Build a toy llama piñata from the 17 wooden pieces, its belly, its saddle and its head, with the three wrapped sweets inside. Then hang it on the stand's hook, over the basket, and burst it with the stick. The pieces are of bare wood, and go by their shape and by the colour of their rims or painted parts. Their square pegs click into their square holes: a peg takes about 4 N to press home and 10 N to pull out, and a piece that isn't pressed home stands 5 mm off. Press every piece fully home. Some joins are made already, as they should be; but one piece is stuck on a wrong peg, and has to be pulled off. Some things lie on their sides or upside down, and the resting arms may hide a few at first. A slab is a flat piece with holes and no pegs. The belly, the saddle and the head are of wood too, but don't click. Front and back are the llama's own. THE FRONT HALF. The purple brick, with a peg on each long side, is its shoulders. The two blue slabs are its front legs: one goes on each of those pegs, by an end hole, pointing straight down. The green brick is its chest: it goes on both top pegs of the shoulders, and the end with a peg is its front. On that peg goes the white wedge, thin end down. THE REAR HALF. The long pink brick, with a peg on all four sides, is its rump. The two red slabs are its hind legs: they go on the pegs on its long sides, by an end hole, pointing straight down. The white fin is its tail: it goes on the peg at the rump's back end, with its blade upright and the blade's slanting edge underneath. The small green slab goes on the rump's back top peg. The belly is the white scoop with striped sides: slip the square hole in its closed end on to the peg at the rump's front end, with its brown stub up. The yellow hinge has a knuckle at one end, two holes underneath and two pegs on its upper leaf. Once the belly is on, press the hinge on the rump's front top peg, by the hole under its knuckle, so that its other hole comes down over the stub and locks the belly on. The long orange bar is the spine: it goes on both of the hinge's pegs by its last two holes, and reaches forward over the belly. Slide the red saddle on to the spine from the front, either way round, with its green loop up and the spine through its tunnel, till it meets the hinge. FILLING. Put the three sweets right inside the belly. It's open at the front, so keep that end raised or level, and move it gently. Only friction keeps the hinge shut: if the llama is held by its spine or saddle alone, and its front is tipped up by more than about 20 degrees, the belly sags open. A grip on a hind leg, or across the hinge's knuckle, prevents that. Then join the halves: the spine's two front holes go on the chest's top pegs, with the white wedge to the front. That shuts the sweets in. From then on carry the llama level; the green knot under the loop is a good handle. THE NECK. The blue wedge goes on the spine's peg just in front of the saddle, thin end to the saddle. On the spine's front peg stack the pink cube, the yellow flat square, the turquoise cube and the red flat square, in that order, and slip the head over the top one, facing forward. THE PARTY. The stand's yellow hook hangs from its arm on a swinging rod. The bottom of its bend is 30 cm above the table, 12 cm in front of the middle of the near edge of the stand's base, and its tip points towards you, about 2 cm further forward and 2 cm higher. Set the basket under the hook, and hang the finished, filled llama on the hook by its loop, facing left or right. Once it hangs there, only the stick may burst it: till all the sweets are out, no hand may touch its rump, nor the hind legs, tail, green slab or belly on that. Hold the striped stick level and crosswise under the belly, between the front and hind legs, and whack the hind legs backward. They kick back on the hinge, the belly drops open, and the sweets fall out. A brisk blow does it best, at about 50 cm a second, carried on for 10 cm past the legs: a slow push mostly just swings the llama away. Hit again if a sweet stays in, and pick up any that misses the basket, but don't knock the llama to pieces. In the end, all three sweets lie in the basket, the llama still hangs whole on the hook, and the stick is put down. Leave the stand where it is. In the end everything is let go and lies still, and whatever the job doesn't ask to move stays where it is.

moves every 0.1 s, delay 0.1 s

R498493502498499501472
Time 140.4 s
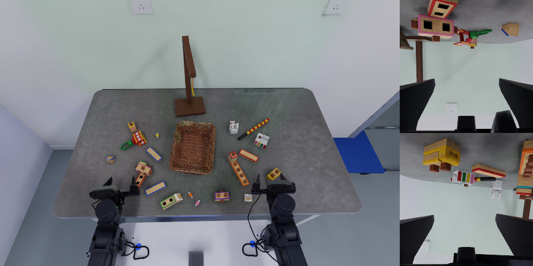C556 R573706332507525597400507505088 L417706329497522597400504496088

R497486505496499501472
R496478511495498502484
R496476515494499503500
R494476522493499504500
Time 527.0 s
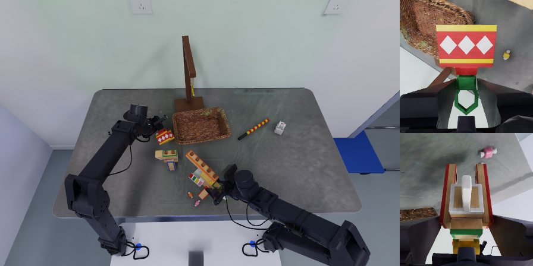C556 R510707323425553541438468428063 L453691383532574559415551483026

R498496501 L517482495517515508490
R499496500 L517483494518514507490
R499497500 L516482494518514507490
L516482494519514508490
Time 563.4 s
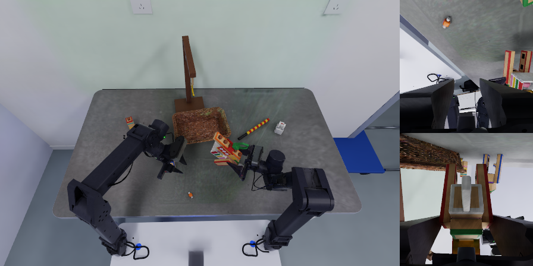C556 R533702352408504539461503408063 L484690333562576480539492592033

R500502499 L500526493501512505500
R500502499 L500526493501512505500
L501530493502515505500
L501527493501512505500
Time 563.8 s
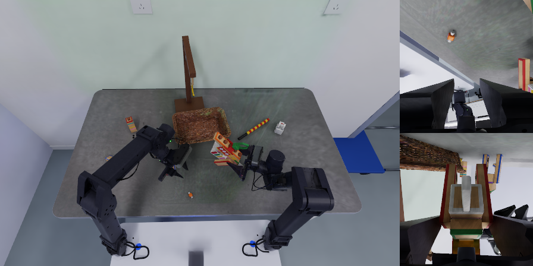C556 R533703352408504539461502408063 L484700332553580472554494584033

L501527492501513504500
L502528492501514504500
L501528492501513504500
L500522492501510503500
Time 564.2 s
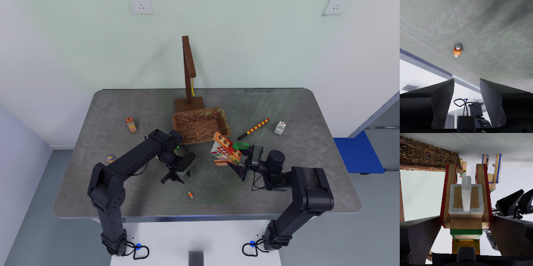C556 R533703352408504539461502408063 L486711329543583465567497574033

L501518493500508502500
L501516493499506502500
L500514493499505502500
L499511494500504502500
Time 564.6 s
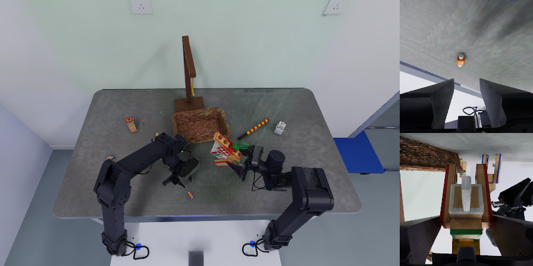C556 R533703352408504539461501408063 L487718328538584462574498568033

L499509494500504501500
L500508494499504501500
L500508494499504501500
L499509494499503502500
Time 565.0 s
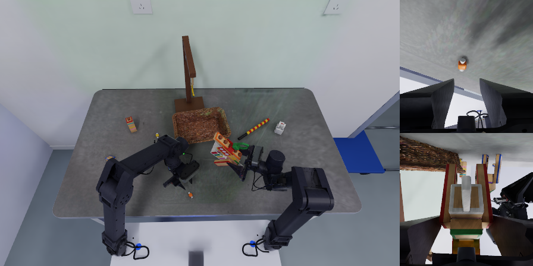C556 R533703352408504539461501408063 L487721326535585460577498564033

L499507495499503501500
L499504496
L498502496
L498500496
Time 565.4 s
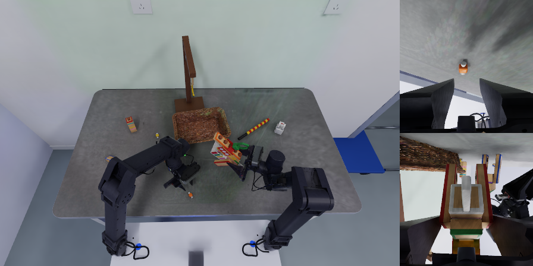C556 R533703352408504539461501408063 L488723326534585460578499562033

L499500496
L499500496
L498500497
L498500497
L498500496
L498500497
L498500497
L498500496
L498500497
L498500497
L498500496
L498500497
L498500497
L498500497
L500507493499501502500
L501513490499502502500
L500511492
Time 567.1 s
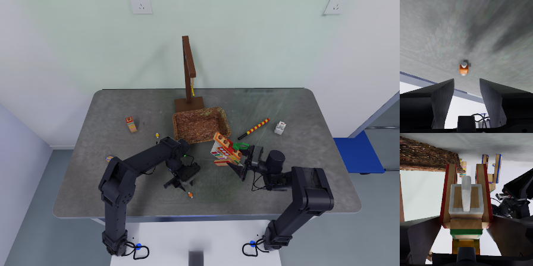C556 R533703352408504539461501408063 L488724325533585459579499562033

L502510493
L502510494
L502509494
L502508495
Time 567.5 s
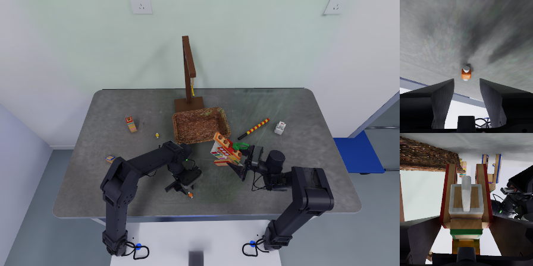C556 R533703352408504539461501408063 L489728323532585459580499561033

L502507495
L502507494
L502507494
L501505496
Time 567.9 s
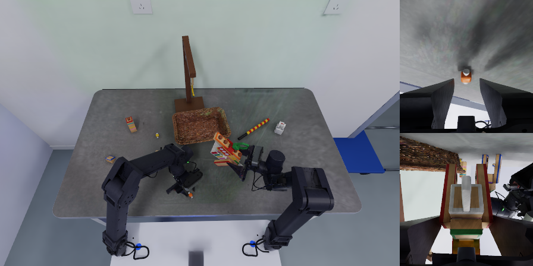C556 R533703352408504539461501408063 L490731322532585459580499561033

L501504496
L501505496
L500504496499500501467
L500502497499500501467
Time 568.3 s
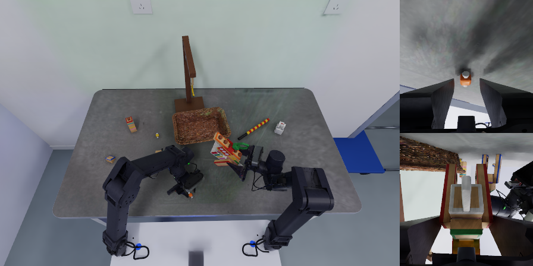C556 R533703352408504539461501408063 L490732321532585459580499561026

L499501497499500501482
L499501497499500500486
L499501497499500500486
L499501497499500500486
L499501497
L499501497
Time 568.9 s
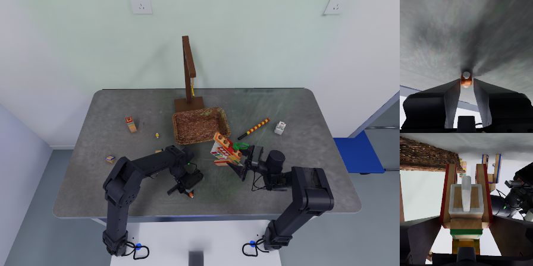C556 R533703352408504539461501408063 L490733321532585459579499561015

L499501497
L499500498
hold
hold
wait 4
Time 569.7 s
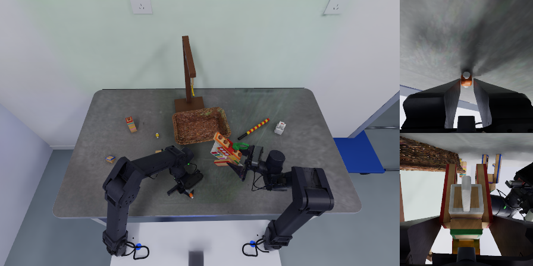C556 R533703352408504539461501408063 L490733321532585458579499561015

hold
hold
hold
L501488502
L501475503500499500490
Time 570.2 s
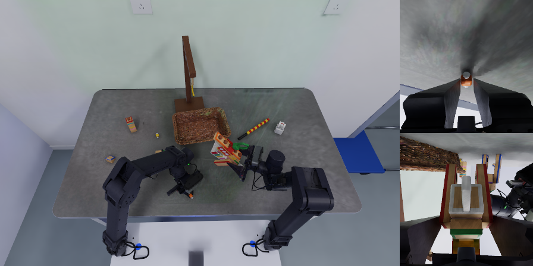C556 R533703352408504539461501408063 L490732320532585458580500561015

L504465510499493498490
L505463517499488496490
L505470516498488495490
L505471518498487494490
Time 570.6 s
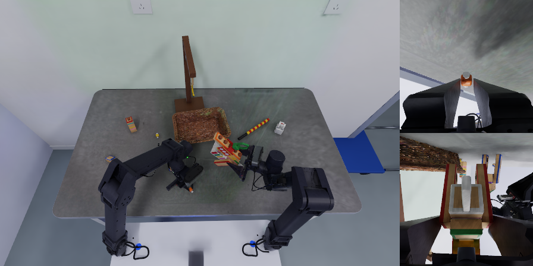C556 R533703352408504539461501408063 L490722325535585461574500567015

L506469522497485493490
L506474519498487494490
R493501499500499500490 L505473518498487493490
R486502499500497500490 L503469520497485492490
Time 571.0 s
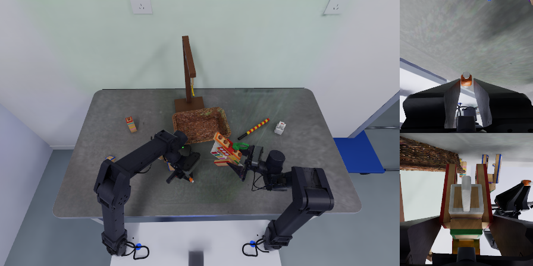C556 R533703352408504538462501408063 L490713333546583467561498579015

R487502499 L503471519498487493490
R484502500501497500490 L502471519498487493490
R479503500501496500490 L501468520497486492490
R480503499501496500490 L501469519498488492490
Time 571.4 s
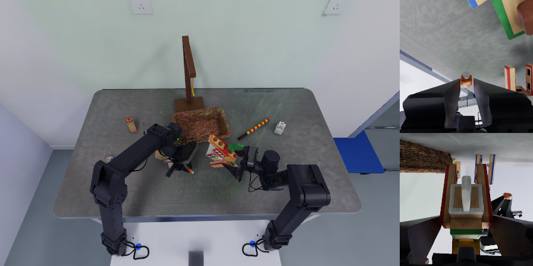C556 R527704350406504533467501406063 L489705340554580474548496588015

R482502499501497500490 L500470517498489492490
R482502499501498500490 L500471514497489492490
R482502499501497501490 L499472514498489492490
R486501500 L500476512499492493490
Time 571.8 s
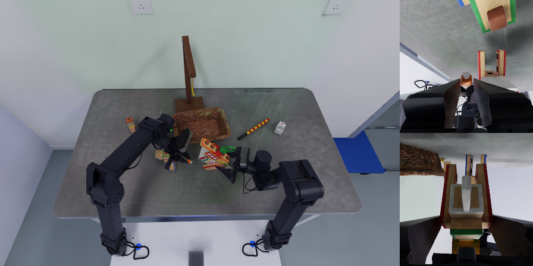C556 R519706349404504527473501404063 L487696347563575481534496594015

R488501500501499500490 L505484508499494494490
R489501499501499500490 L509490506499495495490
R490501499500499500490 L510492505500496495490
R492500500 L509492504501497495490
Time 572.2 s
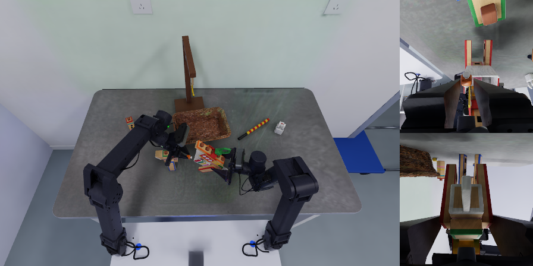C556 R515707347403503523477500403063 L487693349566573485526497596015

R493500501501500500490 L508493504501498495490
R493501501501499500490 L509492504501498495490
R492501501 L509492504500498495490
R493500500 L508493504500498495490
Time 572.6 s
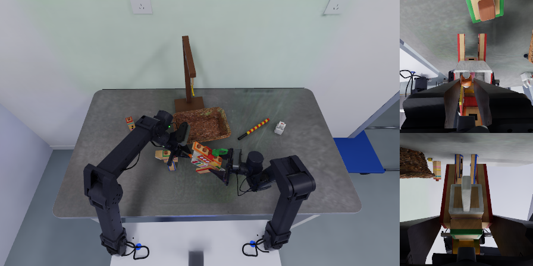C556 R512707346402503521479500402063 L489693350568572487523496597015

R496500501 L507493503501499495490
R499500502 L505494502501499496490
R500500503 L505493501501500496490
R500500503 L504492501501500496490
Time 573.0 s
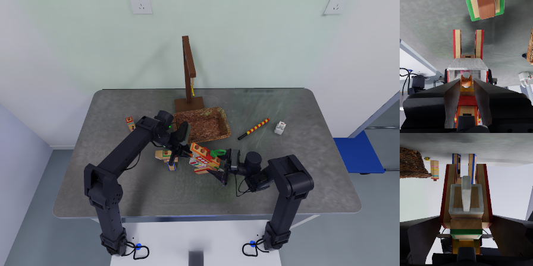C556 R510707346402503520480501402063 L490693351569571487521497598015

R500500502 L504492502501500496490
R500499502 L504493502501500497490
R500499502 L504493502501500497490
R500499503 L504493502501500497490
R500500502 L504493501501500497490
R500500502 L504493501501501497490
R500499502 L503494501501501497490
R500499503 L503495501501501497490
